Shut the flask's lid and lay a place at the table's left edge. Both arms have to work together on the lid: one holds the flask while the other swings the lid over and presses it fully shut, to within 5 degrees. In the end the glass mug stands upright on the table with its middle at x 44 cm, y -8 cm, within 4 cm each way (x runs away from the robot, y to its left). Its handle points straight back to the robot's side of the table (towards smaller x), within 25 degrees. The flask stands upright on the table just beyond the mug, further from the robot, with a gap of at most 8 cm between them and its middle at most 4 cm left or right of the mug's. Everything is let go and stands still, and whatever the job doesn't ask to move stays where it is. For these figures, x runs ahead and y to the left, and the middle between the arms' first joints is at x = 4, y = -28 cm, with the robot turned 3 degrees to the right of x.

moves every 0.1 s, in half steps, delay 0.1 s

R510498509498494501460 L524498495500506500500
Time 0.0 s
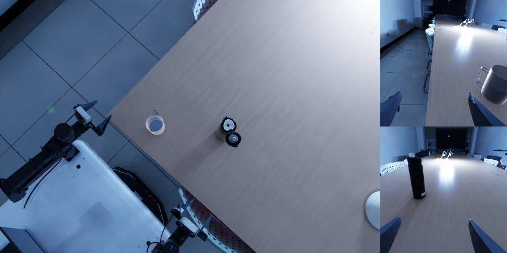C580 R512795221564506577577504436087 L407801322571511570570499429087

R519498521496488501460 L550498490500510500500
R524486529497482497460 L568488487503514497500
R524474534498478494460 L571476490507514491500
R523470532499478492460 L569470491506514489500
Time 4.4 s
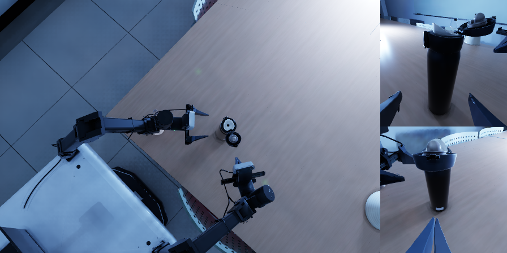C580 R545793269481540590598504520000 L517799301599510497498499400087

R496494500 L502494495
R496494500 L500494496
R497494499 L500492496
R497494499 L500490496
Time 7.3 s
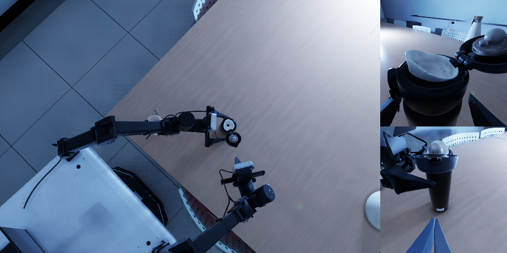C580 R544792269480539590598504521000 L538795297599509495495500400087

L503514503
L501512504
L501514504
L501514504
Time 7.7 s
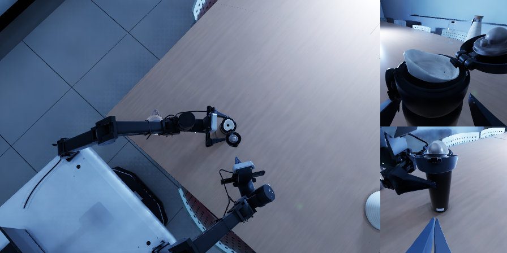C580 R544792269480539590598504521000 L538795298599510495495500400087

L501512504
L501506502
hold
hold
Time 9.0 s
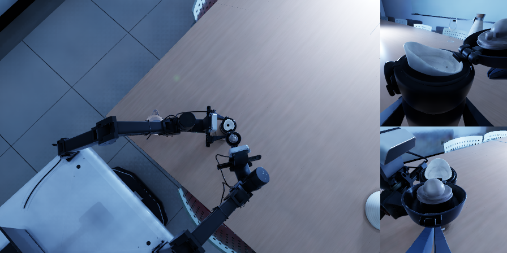C580 R540789285478539589597503523000 L538797298599510496496500400066

R508458499
R506460500
R501462508
R499460515
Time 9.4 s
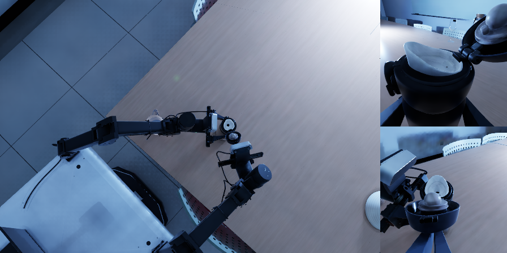C580 R541781286479539589598504522000 L538797298599510497497499400066

R497464525
R494474530
R493488537
R493492539
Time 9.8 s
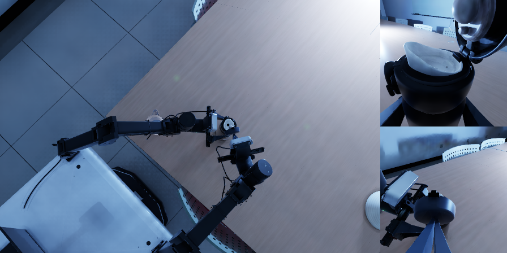C580 R540773290479539590598502522000 L538797298599510497497499400066

R493500543
R495508543
R495518543
R497524542
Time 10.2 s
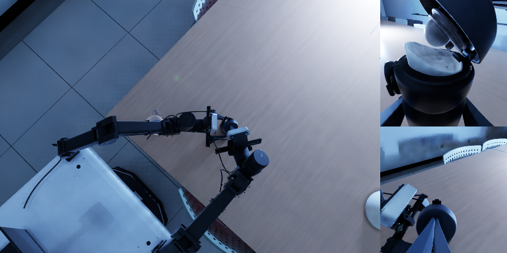C580 R537772298478539589597503522000 L538797298599510497497499400066

R502516527
R505520519
R506522517
R506528517
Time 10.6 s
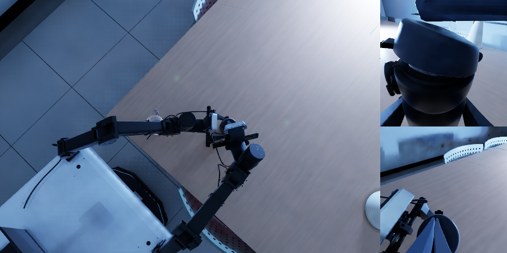C580 R536775303478539589597504522000 L538797298599510496496500400066

R504524511
R507522506
R510520503
R510524503
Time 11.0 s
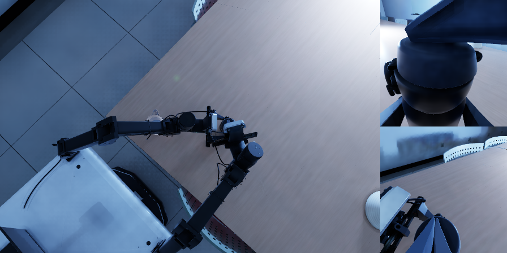C580 R535778304478539589597504522000 L538797298599510496496500400066

R510524503
R507528502
R508530499494506502500
R508530499493506503500
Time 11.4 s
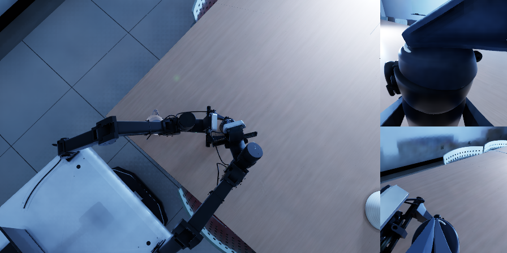C580 R535778305478537590597501523000 L538797298599510496496500400066

R508530499491506504500
R508530499491506504500
R507530497491506504500
R508530499491506504500
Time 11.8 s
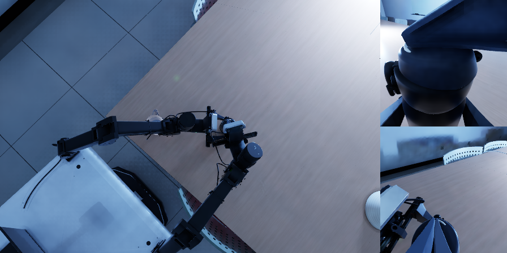C580 R535778305478537590597501523000 L538797298599510496496500400066

R506528498493504503500
R506526498493504503500
R506526498493504503500
R508498493493504503500
R508468486493504503500
R507458485494504502500
R509458462
R513464439507498495500
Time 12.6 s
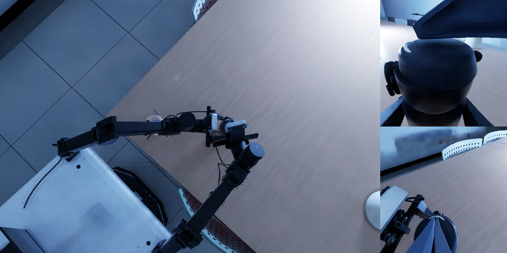C580 R536778302480543588598506520000 L538797298599510496496500400066

R514464424509496495500
R507462422512506493500 L493484505
R497468426512514493500 L487466511
R499466441514518491500 L483460513
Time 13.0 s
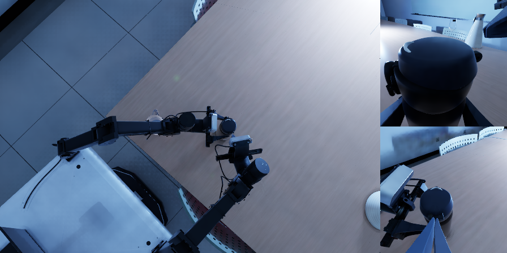C580 R539778288484544588599508515000 L538797298599511496496500400066

R496468446515522490500 L468460527
R492476441514526491500 L450456543501498491490
R489476444514526491500 L446454550502496489490
R486474447515526490500 L446454555504494488490
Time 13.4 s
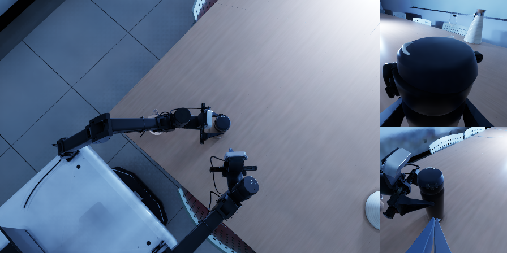C580 R537779275498542591600506499000 L531797302599516496496498400066

R483478449514526491500 L445454553504494488490
R483478449514526491500 L444454549503496486490
R482480447514526491500 L444454549505496485490
R479482446514528491500 L443452552505494485490
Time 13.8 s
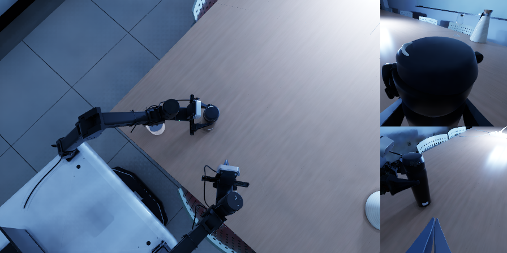C580 R533780264515540590598504482000 L520797312599517499500497400066

R480482448514526491500 L445452551505494485490
R481480450514526491500 L445454551507496485490
R478482448512526491500 L444452549507496485490
R478482448512526491500 L443452547508496486490
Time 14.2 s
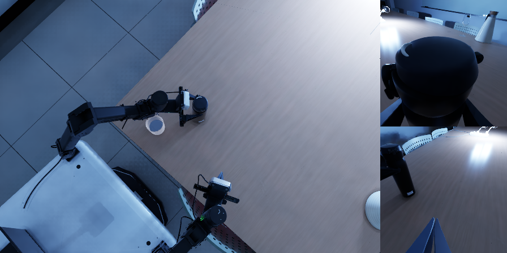C580 R529783252532538587593503464000 L509797322599517503504496400066

R480484448512528491500 L444452549508496486490
R479486446512528491500 L443452547509498484490
R479486446512528491500 L445452547509498484490
R479490444510528494500 L445452547510498486490
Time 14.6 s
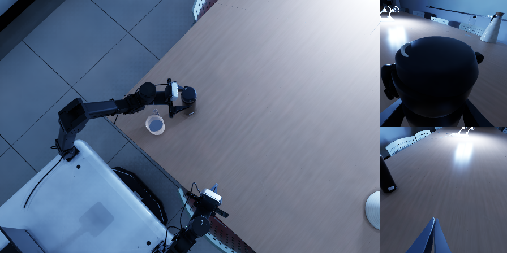C580 R524784241548535581586501448000 L498797331598517506507495400066

R479492444510528494500 L445452547510498486490
R479492444510526494500 L446452544510498486490
R488488468509516496500 L446452544511498485490
R498484490507508497500 L445454547511498485490
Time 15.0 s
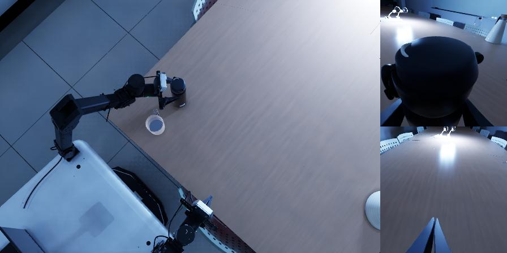C580 R520786230562532572576500435000 L487797341598517510511494401066

R501480504507500497500 L446452544511500485490
R500478504509498495500 L448456543512500487490
R500478504509498495500 L456460536512502487490
R500476506509498495500 L463460527512504487490
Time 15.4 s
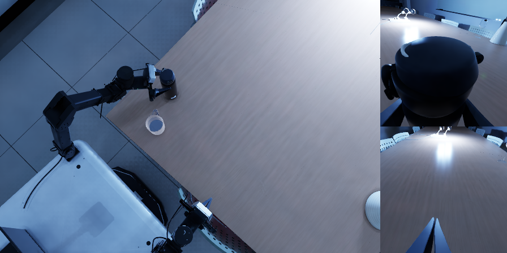C580 R520787229563532570574501433000 L476796351598516513515493401066

R500478506507498495500 L472460521514504486490
R500484504 L483462511513504489490
R501488502 L490468506513504489490
R500494500 L494476502513504489490
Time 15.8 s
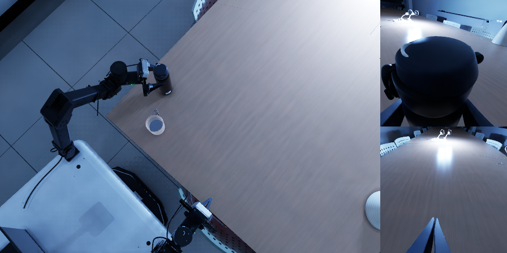C580 R520784229564529572575501433000 L470797355598515514515493401066

R500496500 L496480501513504489490
L496482501512504491490
L495488504510502492490
L496492506508502493490
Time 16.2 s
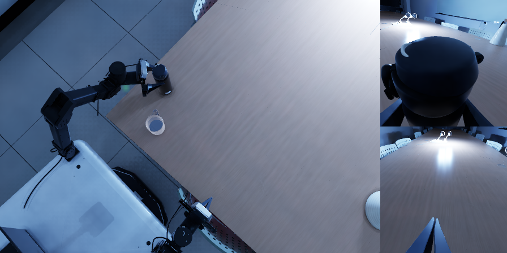C580 R520784229563528572575501434000 L470797355598512512513495401066

L495498508509500495490
L495498508507500495490
L497498508506498498490
L497498508
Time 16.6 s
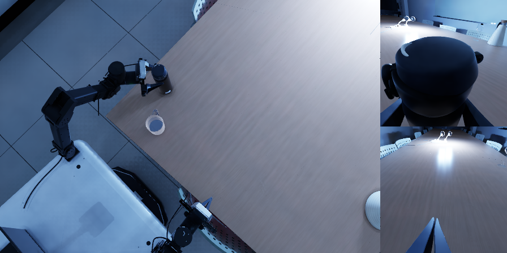C580 R520784229563528572575501434000 L469797355599510510511496401066

L497498508
L497498508
L497498508
L498498507
L498498505
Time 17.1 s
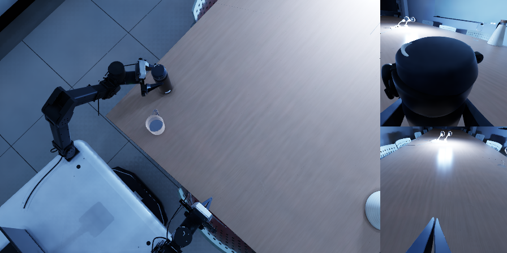C580 R520784229563528572575501434000 L469797355599510511511497401066

L500498504
hold
hold
hold
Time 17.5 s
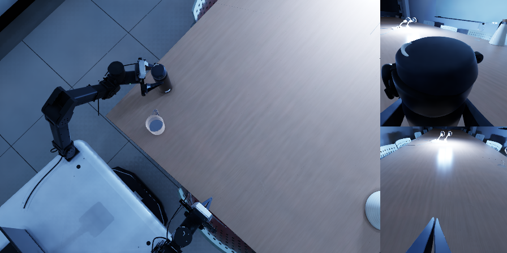C580 R520784229563528572575501434000 L469797356599509512512498401066

L500498500500500500522
L500498500500500500522
L501498497499502498516
L504498494
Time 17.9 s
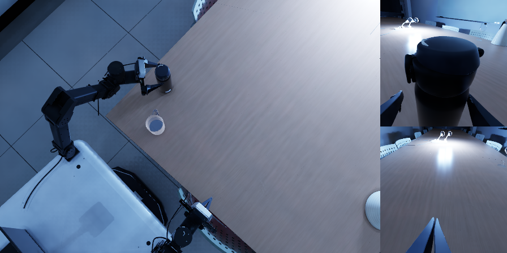C580 R520784229563528572575501434000 L468796357599509514514499401085

L502500493
L502504493
L500504496
L501504497
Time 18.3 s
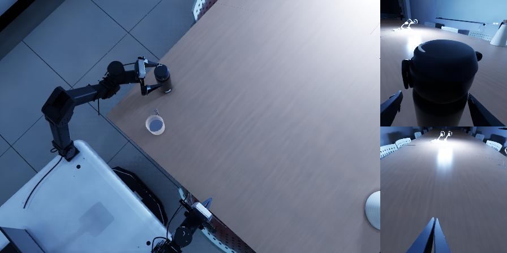C580 R520784229563528572575501434000 L469796357599508513513499401086

hold
hold
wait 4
L469498497
L440496493
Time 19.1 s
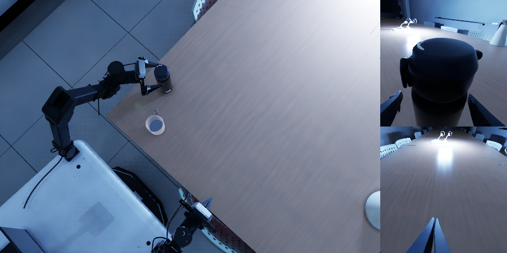C580 R520784229563528572575501434000 L468797356599509512512498401086

L438488496
L448484488497496508500
L447492480489490515500
L457498471481486524500
